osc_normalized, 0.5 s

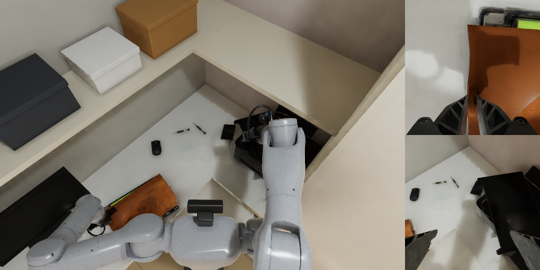R 356 -193 545, 56 10 -82, 15 -99 -2, 82. L 141 480 53, 0 1 -100, 67 -74 -1, 9. Camera -179 7 1339, 56 1 -83, 1 -100 0

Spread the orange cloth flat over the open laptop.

[0.000, 0.000, 0.000, 0.000, 0.000, 0.000, -0.99, -0.003, 0.000, 0.005, 0.000, -0.002, 0.001, 1.00]
